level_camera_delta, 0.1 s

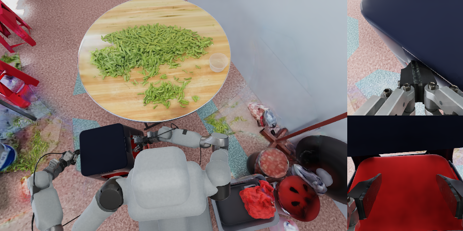R -339 1316 277, -89 42 -15, -17 0 99, 70. L -605 1196 226, 22 73 65, 82 22 -53, 0. Camera 1935, -1 93 36, 100 1 0

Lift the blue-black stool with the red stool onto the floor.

L501502497499500500500
